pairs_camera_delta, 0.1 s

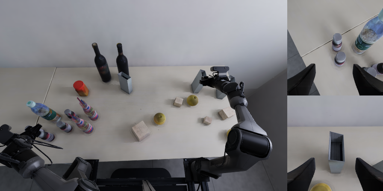R 388 -101 800, -3 -37 93, 100 -1 3, 67. L -521 190 595, -57 7 82, 51 -75 42, 64. Camera 861, 2 -48 -88

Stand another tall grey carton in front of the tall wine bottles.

R: position x=+3 y=+0 z=+6 rotation rx=-0.4 ry=+0.1 rz=+0.1 grip=+1 | L: rotation rx=+0.0 ry=+0.0 rz=+0.1 grip=+1
